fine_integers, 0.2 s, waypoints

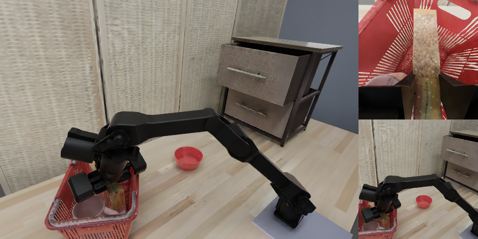R 353 410 111, 48 0 -88, 2 -100 1, 25. Camera -85 542 536, 67 -59 -45, -64 -77 6
35253,41041,11100,30362,385,7829,2545

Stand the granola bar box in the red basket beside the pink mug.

35255,41029,11126,30363,369,7844,2378
